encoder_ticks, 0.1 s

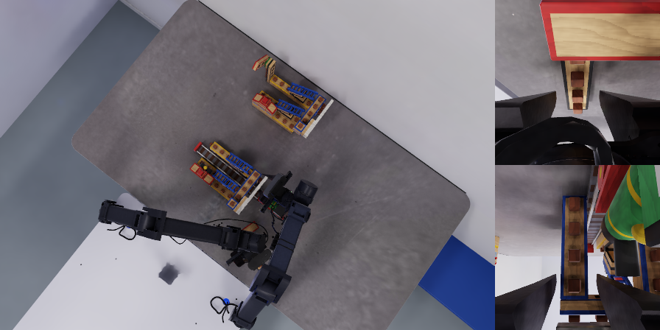R joints 11 123 91 -38 -57 -67, 421 -68 109, 0 87 -50, -100 0 0, 45. L joints -65 136 108 -39 19 40, 191 -207 31, -14 -48 -87, 96 -29 1, 48. Camera 296 -116 1526, 10 9 -99, 61 -79 -1
2168,3442,3087,1614,1399,1281,45,1306,3593,3272,1606,2260,2501,48

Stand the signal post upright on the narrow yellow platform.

2178,3447,3082,1645,1412,1305,45,1303,3607,3281,1609,2256,2494,49
